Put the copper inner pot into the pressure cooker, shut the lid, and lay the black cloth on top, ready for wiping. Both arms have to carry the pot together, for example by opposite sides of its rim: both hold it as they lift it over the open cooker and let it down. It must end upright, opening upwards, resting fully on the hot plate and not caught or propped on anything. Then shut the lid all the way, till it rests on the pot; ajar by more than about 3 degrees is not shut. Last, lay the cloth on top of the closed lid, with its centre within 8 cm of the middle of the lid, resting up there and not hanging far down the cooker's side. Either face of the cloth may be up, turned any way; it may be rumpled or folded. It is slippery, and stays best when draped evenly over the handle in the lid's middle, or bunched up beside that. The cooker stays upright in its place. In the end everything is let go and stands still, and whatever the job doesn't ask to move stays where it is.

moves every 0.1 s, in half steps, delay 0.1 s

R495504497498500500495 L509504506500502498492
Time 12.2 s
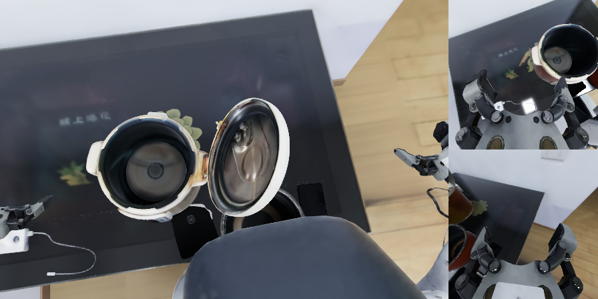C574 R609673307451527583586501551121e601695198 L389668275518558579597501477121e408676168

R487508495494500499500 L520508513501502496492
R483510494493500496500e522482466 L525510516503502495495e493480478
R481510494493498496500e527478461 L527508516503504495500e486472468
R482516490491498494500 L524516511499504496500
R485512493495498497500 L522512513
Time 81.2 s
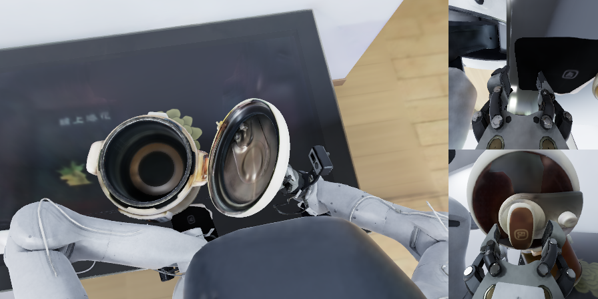C574 R518675289432429518484539591089e617675244 L479754238500600500466500594051e412649246

L501504496e497508493
hold
hold
hold
hold
R500500500500500502460
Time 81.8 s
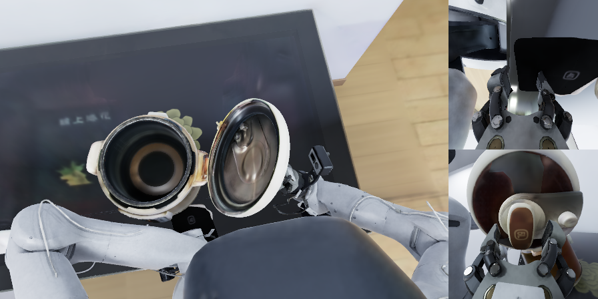C574 R518675289432429518484539591089e617675244 L479754238501600500466500594051e411650245

R500500500500500502460
R498502500500500500460 L500502500
R500502500500500500460 L500504500
R498498498500500500460 L500504500
R498498498502500500460 L500504500
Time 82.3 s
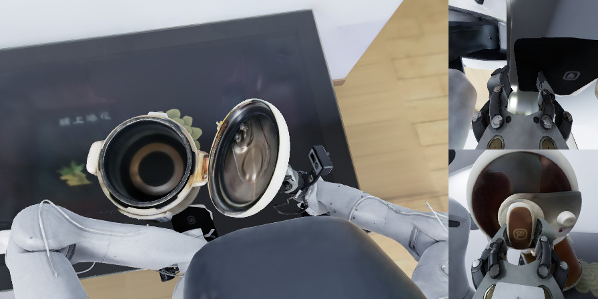C574 R518675289433429519484539591053e617675244 L479755238500600500466500594051e411650245

R498498498502500500460
hold
hold
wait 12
L500504500500500500479
L500504500500500500479
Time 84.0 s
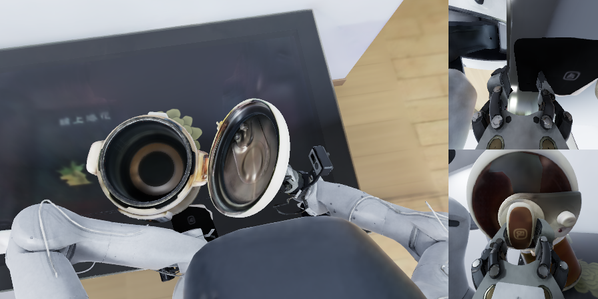C574 R518675289433429519484539591053e617675244 L479755238500600500466500594048e411650245

L499506496498500500464
L497506493498500502473
L497504497500500502471
L495500497500500502475
L494500499500500502477
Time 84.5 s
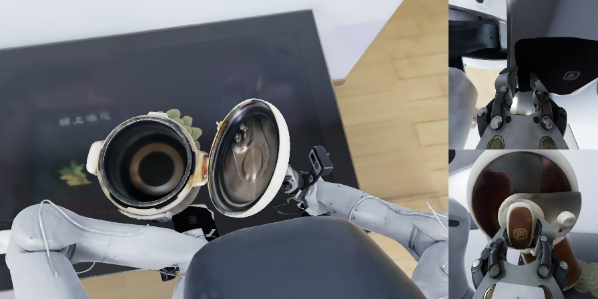C574 R518675289433429519484539591053e617675244 L480754238501600500467500594023e412650245

L494502501500498502478
L494502501500498502481
L493504503500498502481
L493504503500500502482
L493504503
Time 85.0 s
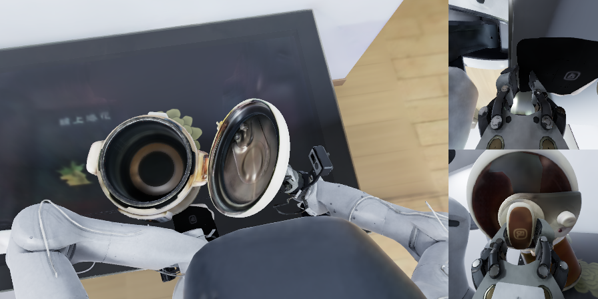C574 R518675289433429519484539591053e617675244 L480754237501600499467501594019e412650245

L493504503
L493504503
L493504503
L493504503
L493504503
L493504503
L493504503
L493504503
L493504503
L493504503
L493504503
L493504503
L493504503
L493504503
L493500503
L493496503
L493488503
L496482501502498500485
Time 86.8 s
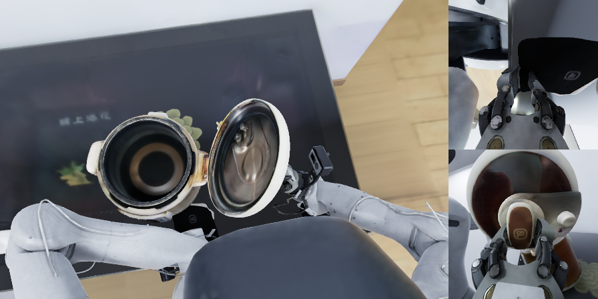C574 R518675289433429519484539591053e617675244 L479753237501600499467501594013e411649246

L497478503502498500490
L500474502500500500491
L501472504500500500491
L502472502502500498491
L503482503
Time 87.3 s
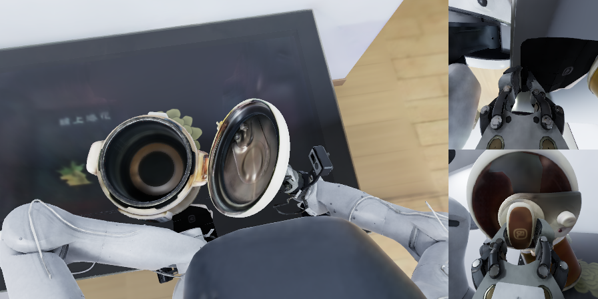C574 R518675289433429519484539591053e617675244 L478748237500600499466501594010e410647245

L502492502
L502498502
hold
hold
hold
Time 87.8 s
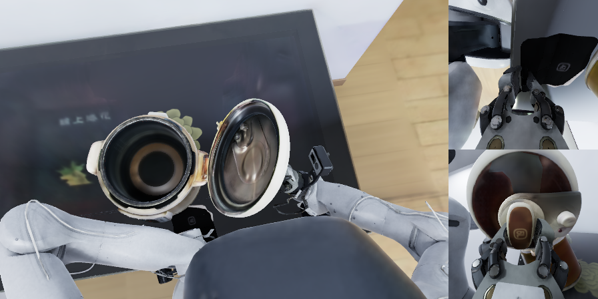C574 R518675289433429519484539591053e617675244 L479747237500600500466500594010e409646245

hold
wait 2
R496496501498500498490 L500486502498504498491
R494492501499500494490 L500476500497508493491
R493492503500500492490 L498476502499508494491
R491490502500500490490 L496476501500508492491
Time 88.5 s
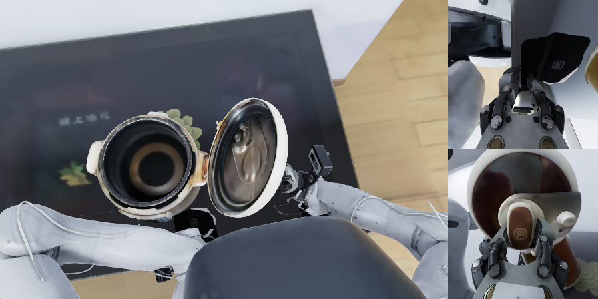C574 R518674290431430519485539591053e618674244 L479744238503600499470502595010e407643244

R489488502498500489490 L494474499498510491491
R489488502499500487490 L490472498498510491491
R489488502498500489490 L492474498498510491491
R485484503499500485490 L490476498498512491491
R481482504498500481490 L488476497498512491491
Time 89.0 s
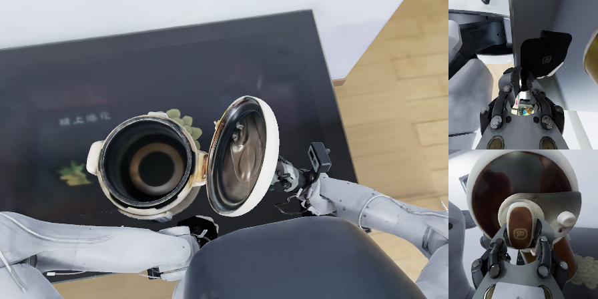C574 R515671290425437520489541590053e622669244 L478737237511599497480505598010e401637240

R479480504498500479490 L486474499498510489491e465480462
R481482502498500481490 L486476499498510491491e467482462
R479482504498500481490 L486476499498510491491
R479482504498500481490 L488476499500512492491
R477484503498500479490 L484478500500510492491
